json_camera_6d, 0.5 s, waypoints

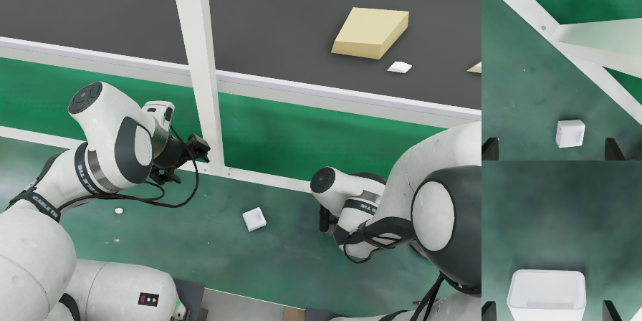R 400 212 936, 60 48 64, 18 -86 47, 89. L -121 26 794, 37 36 86, 81 -58 -10, 89. Camera 950, 0 -46 -89
{"right": {"position": [0.400, 0.212, 0.936], "rotation": [-0.779, 0.171, 0.603, 0.178, -0.862, 0.475], "gripper": 0.089}, "left": {"position": [-0.121, 0.026, 0.794], "rotation": [-0.460, -0.731, 0.504, 0.809, -0.579, -0.102], "gripper": 0.089}}

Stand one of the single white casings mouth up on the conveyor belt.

{"right": {"position": [0.398, 0.215, 0.941], "rotation": [-0.792, 0.136, 0.595, 0.200, -0.863, 0.464], "gripper": 0.045}, "left": {"position": [-0.121, 0.026, 0.793], "rotation": [-0.458, -0.731, 0.505, 0.810, -0.578, -0.102], "gripper": 0.089}}
